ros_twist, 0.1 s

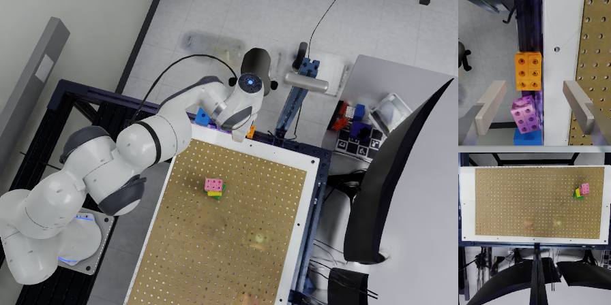R 467 555 73, 0 -1 -100, -5 -100 1, 79. Camera 530 105 1236, -8 28 -96, 96 26 0

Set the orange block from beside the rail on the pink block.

twist: {linear: {x: 0.031, y: 0.033, z: -0.058}, angular: {x: 0.00, y: 0.00, z: 0.00}}
gripper: {position: 0.080}
